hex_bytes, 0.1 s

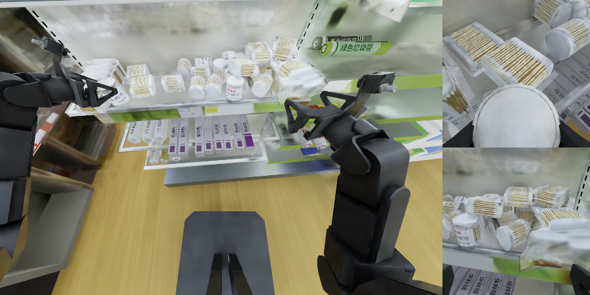R 207 220 260, -29 8 95, 96 0 29, 99. L -356 263 365, 43 51 75, 87 -1 -49, 56. Base. Camera 343, 0 87 50, 100 0 0

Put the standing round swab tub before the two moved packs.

80080080080080080001E7E68158187F27D180DD92800800800
